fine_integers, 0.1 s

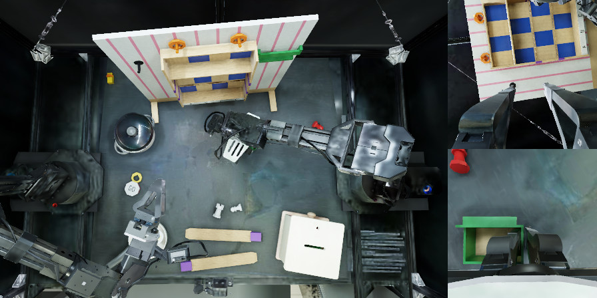R 109 -97 22, -18 -31 -93, -86 51 0, 3. L 0 128 280, 92 -37 -13, -11 7 -99, 30. Camera 15 -2 855, 11 -1 -99, 0 -100 1
10877,-9678,2208,13873,-24489,2585,264,-42,12753,27976,-10513,16028,-13850,3016

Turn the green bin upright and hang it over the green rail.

11230,-9745,6189,14193,-24380,2545,0,-52,12748,27988,-10508,16029,-13853,2978
